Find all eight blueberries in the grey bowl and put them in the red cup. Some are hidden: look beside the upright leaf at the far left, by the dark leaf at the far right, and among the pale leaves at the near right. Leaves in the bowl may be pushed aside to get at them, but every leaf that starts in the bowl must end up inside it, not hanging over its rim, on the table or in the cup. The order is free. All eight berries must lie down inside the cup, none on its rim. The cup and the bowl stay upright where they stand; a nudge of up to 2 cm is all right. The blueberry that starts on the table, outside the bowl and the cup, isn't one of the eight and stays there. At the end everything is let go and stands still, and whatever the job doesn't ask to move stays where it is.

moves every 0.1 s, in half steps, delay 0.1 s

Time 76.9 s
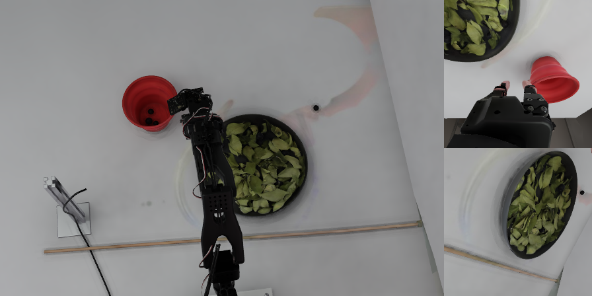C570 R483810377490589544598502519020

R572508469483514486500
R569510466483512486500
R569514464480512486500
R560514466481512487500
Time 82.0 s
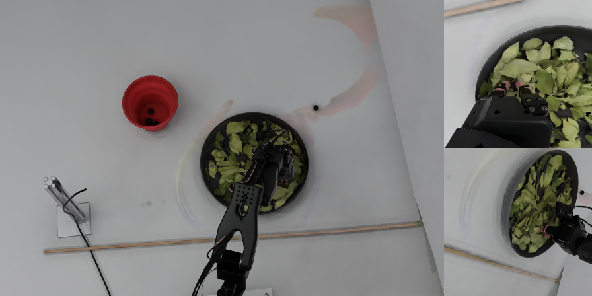C570 R525836353517598495598483493010

R503492497499502498506
R503482497
R503464497
R506450498500504497500
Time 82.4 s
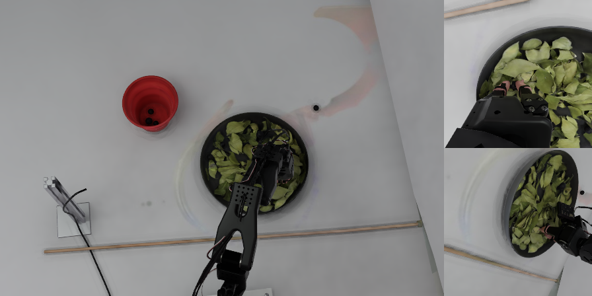C570 R524834353517598495598483493010

R507464499
R506486498
R505498496
R505498496
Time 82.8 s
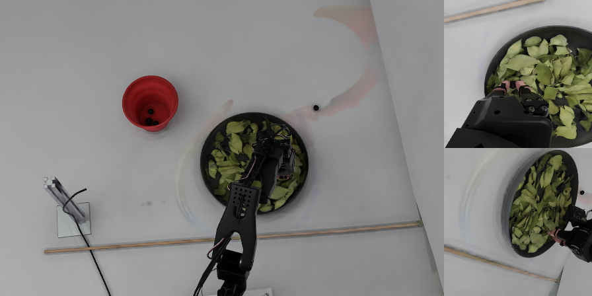C570 R525829354518598495598482491010

R505498496
R505498496
R505498496
R505498496
R505498496
R505500496
R505498496
R503498495
R503500495
R505498496
R506496498
R505498496
R503500497
R506498498
R505498496
R488486511506496500500
R473476524514492501500
